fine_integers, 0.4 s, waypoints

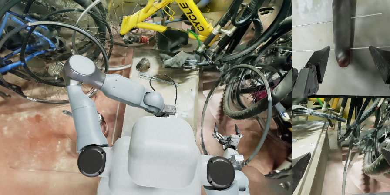R 252 -370 419, 95 0 -31, 0 -100 1, 101. L 258 -75 322, -7 -33 -94, -98 18 1, 58. Camera -25 38 1526, 33 2 -94, 8 -100 1
25167,-36954,41874,25365,60,18431,10140,25773,-7534,32221,18292,-22003,3049,5844

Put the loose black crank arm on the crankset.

25174,-36944,41863,25367,46,18436,10140,26006,-12977,31641,18286,-22019,3243,5942
